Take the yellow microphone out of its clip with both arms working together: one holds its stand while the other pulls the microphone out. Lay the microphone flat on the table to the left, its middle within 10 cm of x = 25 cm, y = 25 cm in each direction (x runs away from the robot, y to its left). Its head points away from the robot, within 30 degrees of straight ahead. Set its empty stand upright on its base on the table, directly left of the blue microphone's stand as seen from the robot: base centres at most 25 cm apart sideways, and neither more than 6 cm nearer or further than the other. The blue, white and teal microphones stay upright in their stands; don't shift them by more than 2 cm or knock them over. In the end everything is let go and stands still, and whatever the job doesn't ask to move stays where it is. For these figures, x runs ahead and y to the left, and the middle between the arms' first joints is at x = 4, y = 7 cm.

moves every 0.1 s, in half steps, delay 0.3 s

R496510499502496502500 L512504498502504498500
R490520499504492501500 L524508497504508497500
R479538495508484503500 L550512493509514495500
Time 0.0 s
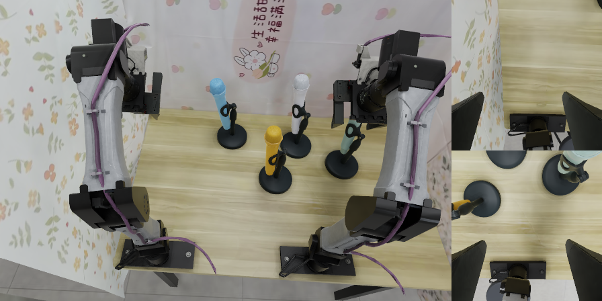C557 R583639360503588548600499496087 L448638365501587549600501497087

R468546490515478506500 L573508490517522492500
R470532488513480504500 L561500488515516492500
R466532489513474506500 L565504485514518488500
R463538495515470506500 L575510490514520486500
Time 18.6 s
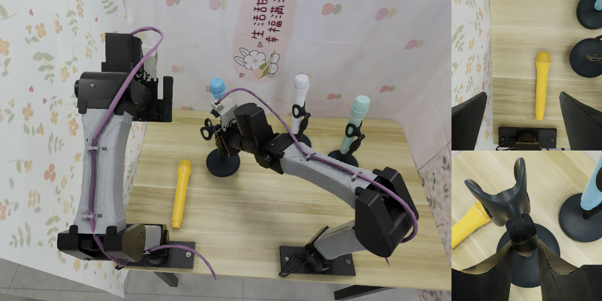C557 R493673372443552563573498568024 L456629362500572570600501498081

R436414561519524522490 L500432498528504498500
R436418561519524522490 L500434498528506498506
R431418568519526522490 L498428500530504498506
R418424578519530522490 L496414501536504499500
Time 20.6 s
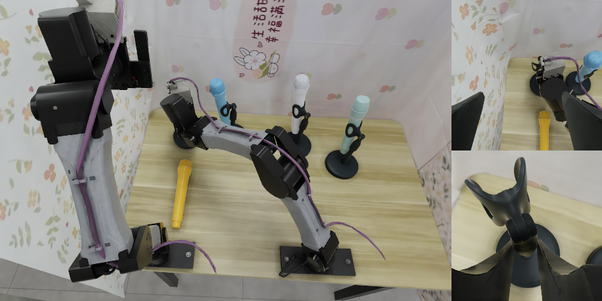C557 R467685405479543588597497524025 L451597365502533594600500498086

R479502497 L501502504
R479508495
R479514495
R479516495
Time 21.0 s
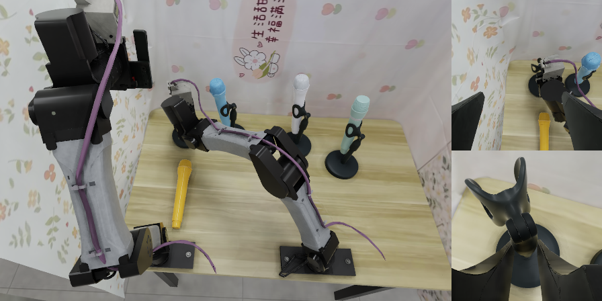C557 R467685405479541589597499523024 L452596365502532595600501497086

R479516495
R479514493
R481514493
R479514493
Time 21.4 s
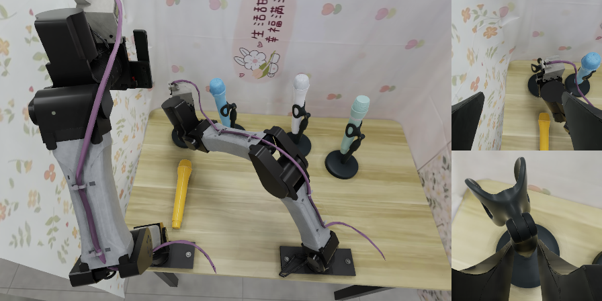C557 R467685405479540589597500523024 L452597365502532595600500497086

R479514493
R481514493498494498490
R483512492498494498490
R483512494498494498490
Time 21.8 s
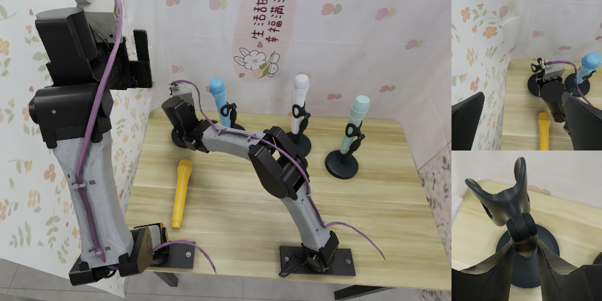C557 R467685406479539590597500522024 L452597365502532595600500497086

R487512494498494498490
R489510493498494498490
R491512493498494498490
R491510493498494498490
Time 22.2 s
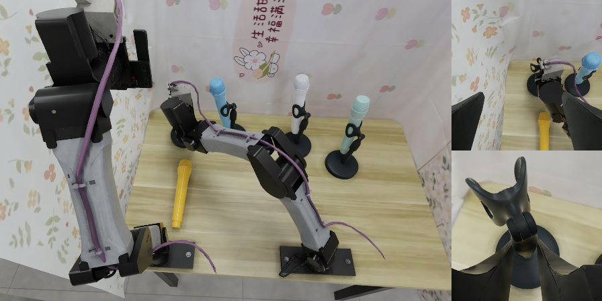C557 R466685406480539590598500522024 L452597365502532595600500497086

R491510493496494499490
R491510493496494499539
R491510493498494498539
R493506495498496498530
R505476505
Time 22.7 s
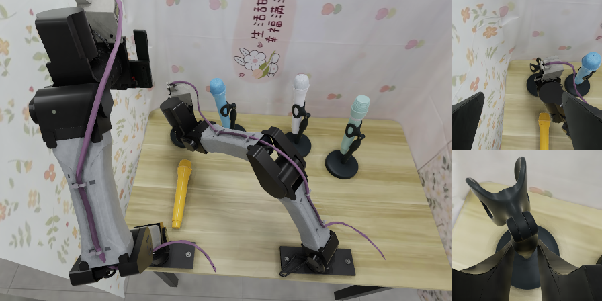C557 R465686406479539590597500523032 L452597365502532595600500497086

R514460514507506505500
R512460512507506505500
R509462509505506505500
R508456503505504505500
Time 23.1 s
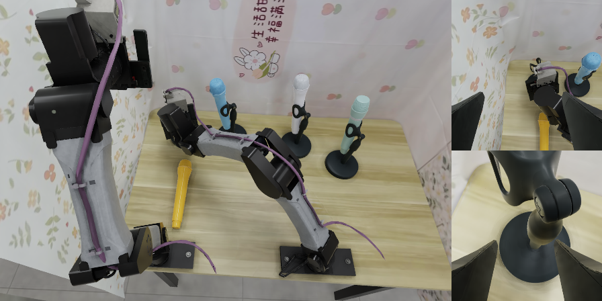C557 R463692403476543587596498528062 L452597365502532595600500497086

R510450497505504505500
R512436484505504505507
R516436470505504503507
R520432455503504504507
R520432443
R514436442
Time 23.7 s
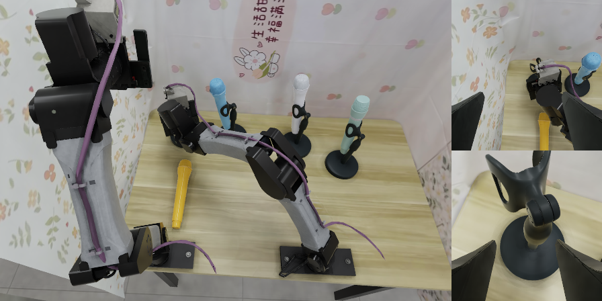C557 R465684402477541588596498526068 L452597365502532595600500497086

R513440448
R513460462
R512476472
R508494483
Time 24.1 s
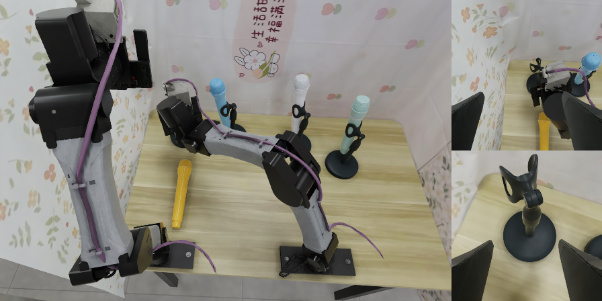C557 R467673393476541588596498527071 L452597365502532595600500497086

R506504487
R505506491
R505506491
R503504492
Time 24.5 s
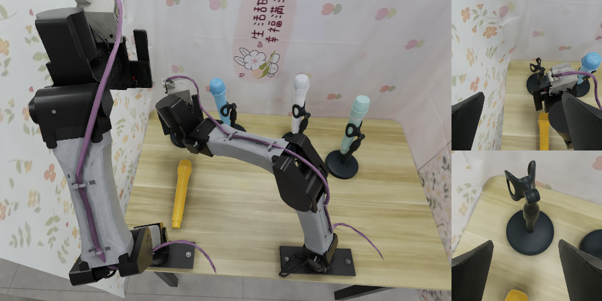C557 R468669391476540589596499526071 L452597365502532595600500497086

R503504492
R503502494
R501500496
hold
hold
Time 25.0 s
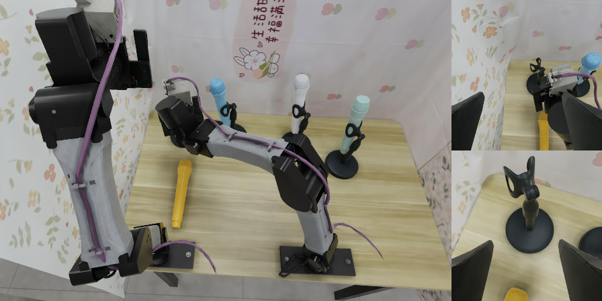C557 R468670390477541588597499525071 L452597365502532595600500497086

hold
hold
hold
hold
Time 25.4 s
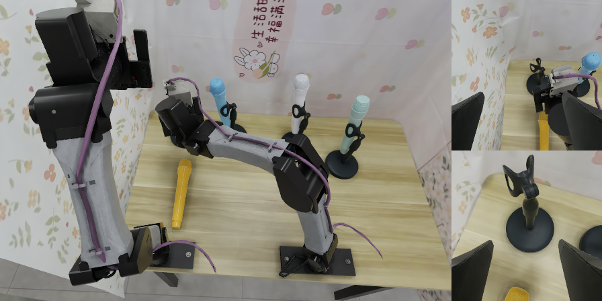C557 R468670390477541589597499525071 L452597365502532595600500497086

hold
hold
hold
hold
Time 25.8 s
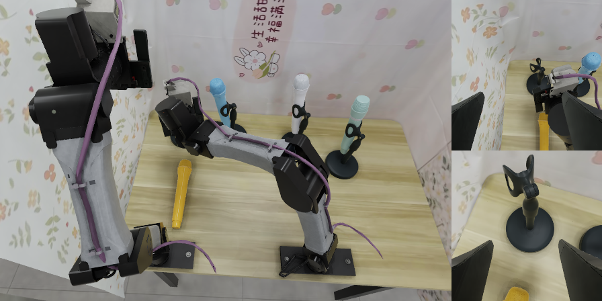C557 R468670390477541589597499525071 L452597365502532595600500497086

hold
hold
hold
hold
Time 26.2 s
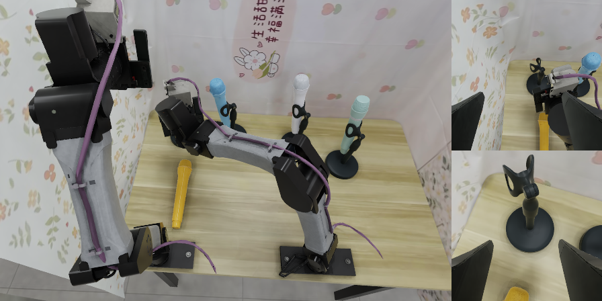C557 R468670390477541589597499525072 L452597365502532595600500497086

hold
hold
hold
hold
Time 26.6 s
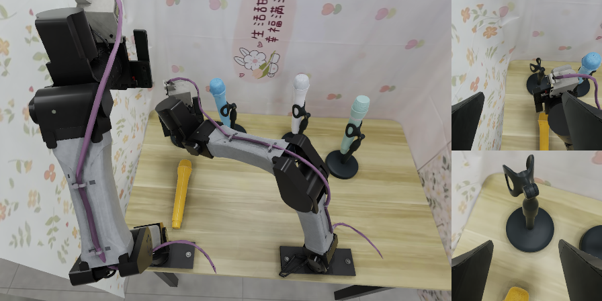C557 R468670390477541589597499525072 L452597365502532595600500497086

done
